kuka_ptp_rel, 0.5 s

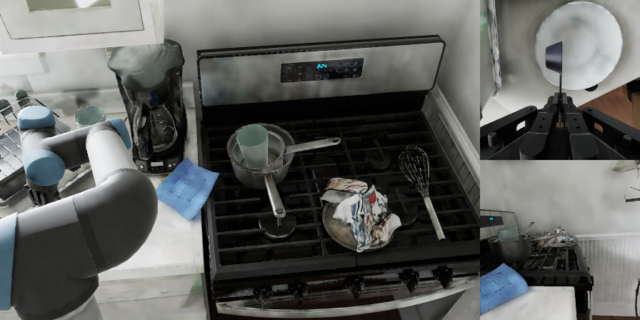R joints -144 -63 89 -107 -76 54, 376 509 112, -27 9 -96, -33 -94 0, 3. Camera -186 -107 1103, 64 13 -76, 20 -98 0

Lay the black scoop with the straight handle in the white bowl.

PTP_REL {A1 -6.54, A2 3.78, A3 -3.30, A4 13.57, A5 11.45, A6 -9.92}
GRIP(0.3)
